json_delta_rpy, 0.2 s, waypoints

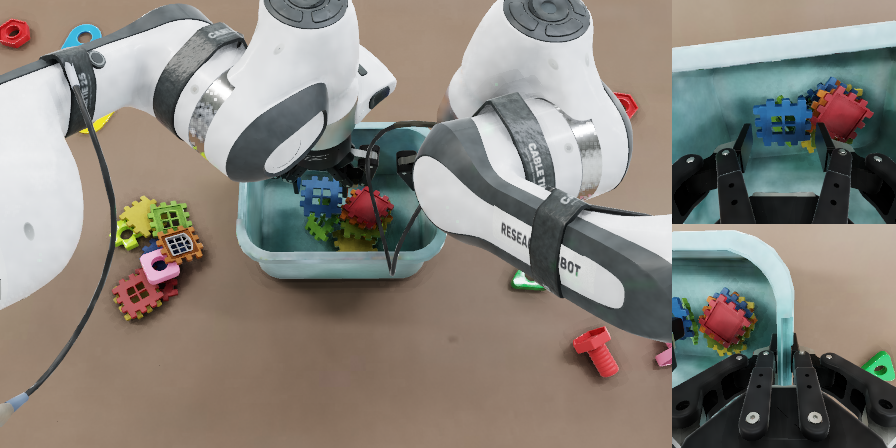R 507 -110 100, -1 12 -99, 6 -99 -12, 14. L 512 34 92, -1 -2 -100, -5 -100 2, 59. Camera 150 0 856, 38 2 -93, 6 -100 1

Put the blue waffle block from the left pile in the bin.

{"right": {"position": {"x": -0.1, "y": -0.1, "z": 0.1}, "rotation": {"roll": 0.1, "pitch": 0.1, "yaw": -0.4}, "grip": 0.00}, "left": {"position": {"x": 6.9, "y": 5.8, "z": 32.9}, "rotation": {"roll": 1.5, "pitch": -0.8, "yaw": 0.0}, "grip": 0.80}}
